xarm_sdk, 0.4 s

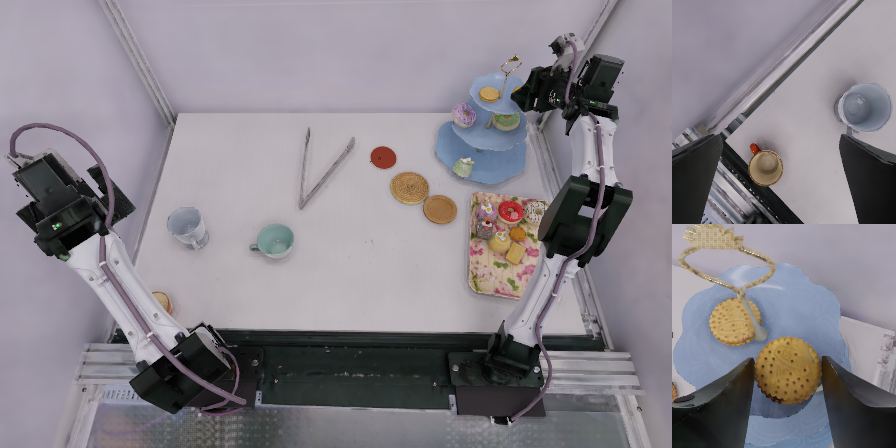R 601 -405 248, 87 38 -32, 38 -92 -4, 46. L 198 497 302, 53 57 -63, 73 -69 -1, 86. Camera -178 14 941, 50 3 -86, 3 -100 -2
right.set_servo_cartesian([600.7, -405.4, 248.1, -173.1, -71.3, 16.1])
right.set_gripper_position(453)
left.set_servo_cartesian([198.0, 497.2, 302.1, -179.4, -51.1, 46.2])
left.set_gripper_position(849)

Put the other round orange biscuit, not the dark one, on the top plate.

right.set_servo_cartesian([604.1, -402.8, 260.8, -177.1, -74.1, 21.2])
right.set_gripper_position(227)
left.set_servo_cartesian([197.9, 497.4, 301.8, -179.3, -51.0, 46.2])
left.set_gripper_position(850)
